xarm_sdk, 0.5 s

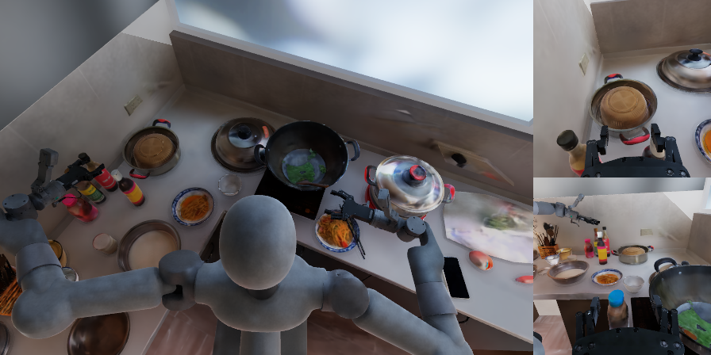R 294 -216 293, 30 95 0, 95 -30 0, 70. L 378 638 300, 89 -29 -35, -32 -94 -5, 58. Camera -130 -17 1145, 51 3 -86, 7 -100 1
right.set_servo_cartesian([294.4, -216.0, 293.0, -178.1, -89.8, 70.3])
right.set_gripper_position(840)
left.set_servo_cartesian([377.6, 638.3, 300.0, -172.0, -69.3, -26.4])
left.set_gripper_position(700)

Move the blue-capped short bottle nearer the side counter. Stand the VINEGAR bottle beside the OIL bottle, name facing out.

right.set_servo_cartesian([294.4, -215.8, 293.5, -189.7, -89.8, 82.1])
right.set_gripper_position(850)
left.set_servo_cartesian([328.2, 622.4, 259.2, -179.6, -65.1, -30.3])
left.set_gripper_position(710)
